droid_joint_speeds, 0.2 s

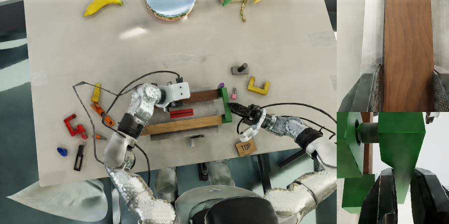R joints -58 -74 89 10 -32 -31 -55, 292 -108 116, 48 88 3, 0 -3 100, 11. L joints -70 45 -58 24 -33 22 -61, 334 39 79, 3 -65 -76, -100 -5 0, 30. Camera 176 101 833, 16 -2 -99, -10 -99 0

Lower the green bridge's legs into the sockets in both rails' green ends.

[0.06, 0.09, 0.03, 0.11, -0.07, 0.03, -0.09, 1.00, 0.00, 0.00, 0.00, 0.00, 0.00, 0.00, 0.00, 0.99]
